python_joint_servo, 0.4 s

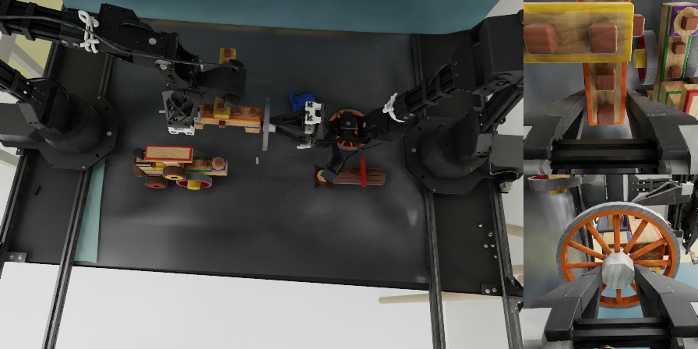R joints -1 16 56 -2 -73 -89, 1 -28 137, -1 100 0, 1 0 100, 27. L joints -1 -6 22 1 73 0, 1 146 171, 0 -2 -100, -100 0 0, 31. Camera -307 -14 811, 27 1 -96, 7 -100 1
right.servo_j([-0.014, 0.279, 0.986, -0.028, -1.269, -1.557])
right.gripper.move(0.027)
left.servo_j([-0.013, -0.109, 0.380, 0.012, 1.282, -0.007])
left.gripper.move(0.031)

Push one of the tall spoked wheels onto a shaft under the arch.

right.servo_j([-0.012, 0.306, 0.947, -0.023, -1.259, -1.559])
right.gripper.move(0.000)
left.servo_j([-0.013, -0.109, 0.382, 0.012, 1.285, -0.008])
left.gripper.move(0.000)
